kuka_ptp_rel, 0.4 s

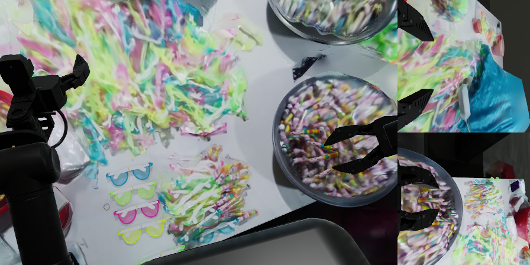R joints 44 -45 -24 -103 1 -17 79, 205 -344 145, 0 60 -80, 100 0 -1, 51. L joints -7 11 1 -103 4 48 -10, 596 240 191, 82 -11 -56, -14 -99 -2, 108. Camera 152 4 959, 23 -6 -97, -26 -97 0

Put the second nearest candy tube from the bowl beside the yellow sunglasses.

R: PTP_REL {A1 -1.67, A2 -0.32, A3 1.70, A4 2.21, A5 0.42, A6 -0.91, A7 -0.44}
R: GRIP(21.4)
